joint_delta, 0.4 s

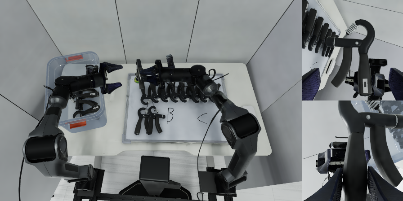R joints 26 109 -89 84 56 4, 379 54 319, 14 97 -22, -26 -18 -95, 30. L joints 10 88 -65 -79 65 -1, 380 166 311, 47 -83 -31, 37 -14 92, 84. Camera -89 6 961, 47 2 -88, 3 -100 -1

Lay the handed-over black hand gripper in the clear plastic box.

R499498493520512489470 L496487499479509516501
